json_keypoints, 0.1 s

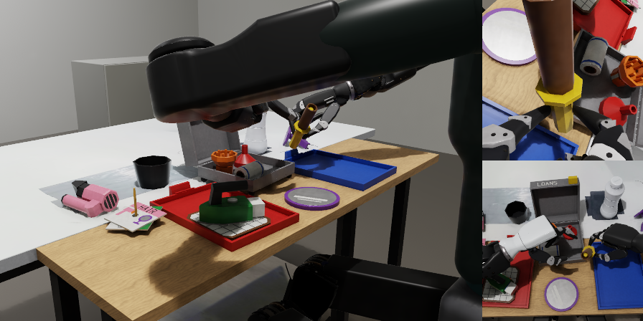R 448 -67 100, -4 68 -73, 83 43 35, 19, tips 20 73 204, 16 114 201, 3 69 135, -20 76 137, -43 84 138. L 414 -1 181, -17 -87 -47, 67 -45 59, 56, tips 5 77 186, 9 152 181, 20 97 133, 42 104 129, 65 111 125. Camera -164 746 349, 67 -68 -29, -72 -70 0
{"right": {"points": [453.4, -148.5, 188.4, 431.9, -75.7, 93.4, 464.6, -58.6, 107.2], "thumb": [20.4, 72.5, 203.6], "index": [16.5, 114.0, 201.3], "middle": [3.3, 68.6, 134.6], "ring": [-20.2, 76.2, 136.6], "little": [-43.2, 84.1, 137.8]}, "left": {"points": [434.4, 103.3, 237.2, 439.6, -17.7, 202.9, 388.6, 16.5, 158.6], "thumb": [5.0, 77.1, 186.3], "index": [9.0, 152.3, 181.3], "middle": [19.6, 96.9, 132.6], "ring": [41.9, 103.9, 129.1], "little": [64.7, 110.6, 125.2]}}

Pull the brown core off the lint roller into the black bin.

{"right": {"points": [451.9, -149.7, 183.2, 437.2, -73.8, 90.9, 453.9, -65.0, 97.6], "index": [16.5, 113.9, 201.3], "little": [-43.2, 84.1, 137.7]}, "left": {"points": [434.3, 102.0, 236.3, 440.6, -20.1, 203.4, 386.5, 16.3, 156.3], "index": [9.0, 151.8, 181.4]}}
